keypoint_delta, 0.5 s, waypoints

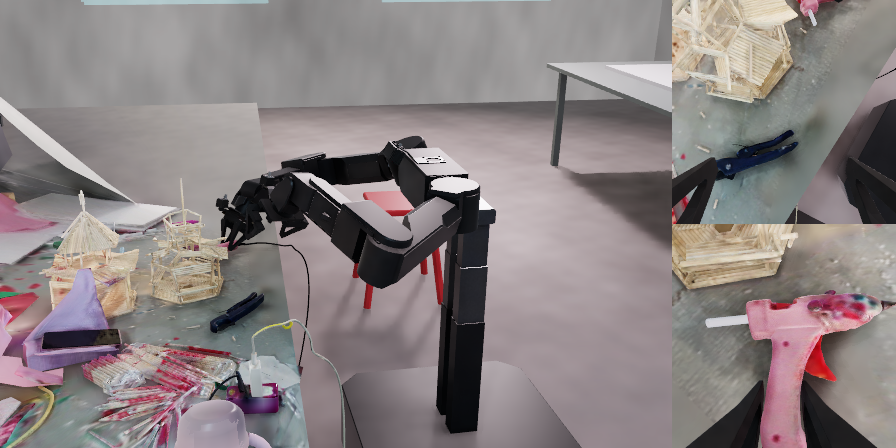R -303 802 2026, -42 76 -49, -76 0 66, 28. L -167 662 1747, -49 81 32, 74 20 64, 99. Base. Camera 840, 0 34 94, 100 0 0

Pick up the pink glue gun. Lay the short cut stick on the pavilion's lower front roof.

R499513499478499519521499481 L500500500504500503497499497 B500500500
